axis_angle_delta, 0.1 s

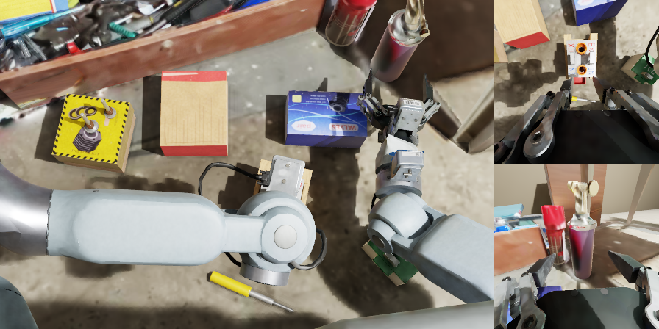R 523 -262 135, 95 -23 -19, -23 -97 0, 96. L 280 -1 181, 22 -8 -97, -34 -94 0, 37. Camera 110 67 1177, 26 -3 -97, -13 -99 0

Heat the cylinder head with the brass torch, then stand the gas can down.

right position: 0.4 -0.4 -0.1; rotation: 0.33 -0.15 -0.93 1.2; gripper: 9.7
left position: -0.2 0.0 0.0; rotation: -0.56 0.72 0.41 0.2; gripper: 3.8
